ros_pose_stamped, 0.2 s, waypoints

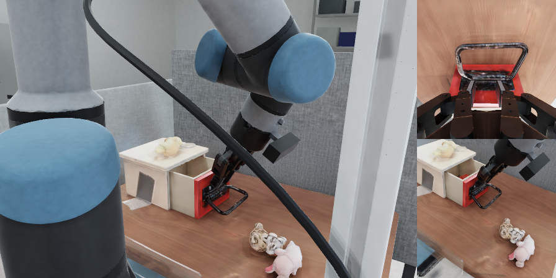R 374 33 79, 2 50 -87, -100 5 0, 30. Camera -158 -280 354, 80 52 -30, 55 -84 0
pose: {position: {x: 0.3739, y: 0.0333, z: 0.0790}, orientation: {x: -0.666, y: 0.700, z: 0.177, w: 0.186}}
gripper: {position: 0.0300}

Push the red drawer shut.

pose: {position: {x: 0.3745, y: 0.0600, z: 0.0780}, orientation: {x: -0.665, y: 0.700, z: 0.180, w: 0.187}}
